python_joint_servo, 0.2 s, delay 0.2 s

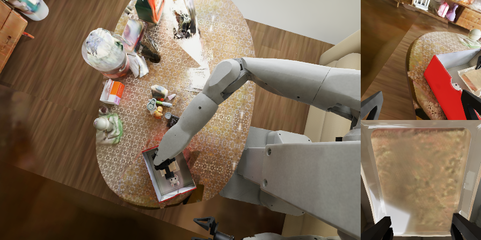R joints -59 -19 87 79 21 -29 76, 552 56 57, 0 0 -100, 85 53 0, 59. L joints -46 2 18 -136 29 25 5, 349 324 185, 94 -3 -35, 8 -95 29, 89. Camera 482 -10 980, 3 -16 -99, -98 -20 0
right.servo_j([-1.030, -0.336, 1.522, 1.382, 0.375, -0.509, 1.320])
right.gripper.move(0.059)
left.servo_j([-0.799, 0.041, 0.319, -2.365, 0.513, 0.433, 0.093])
left.gripper.move(0.089)

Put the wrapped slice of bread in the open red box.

right.servo_j([-1.004, -0.320, 1.529, 1.348, 0.379, -0.488, 1.290])
right.gripper.move(0.053)
